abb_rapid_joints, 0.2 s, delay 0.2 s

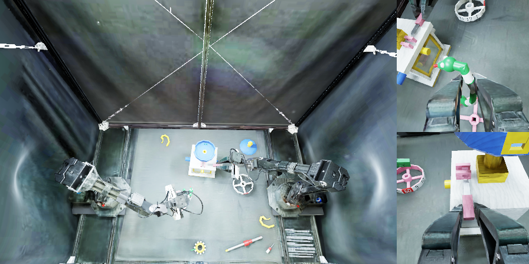R joints -34 -8 55 -54 -31 38, 139 -92 142, 9 90 -43, 99 -11 0, 13. L joints -22 -7 37 69 41 -82, -24 56 174, 38 -72 -58, -93 -30 -23, 10. Camera -230 48 1236, 46 -3 -89, 0 -100 3
T_ROB_R: MoveAbsJ [-33.9,-8.4,55.5,-53.8,-31.2,38.1], vmax, fine, tool0;
T_ROB_R: g_MoveTo 13.0;
T_ROB_L: MoveAbsJ [-22.0,-7.0,37.0,68.9,40.8,-81.9], vmax, fine, tool0;
T_ROB_L: g_MoveTo 10.3;

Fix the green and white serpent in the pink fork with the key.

T_ROB_R: MoveAbsJ [-33.8,-8.6,55.4,-53.6,-31.3,38.2], vmax, fine, tool0;
T_ROB_R: g_MoveTo 0.5;
T_ROB_L: MoveAbsJ [-19.2,-6.9,35.2,89.0,35.6,-93.3], vmax, fine, tool0;
T_ROB_L: g_MoveTo 0.0;
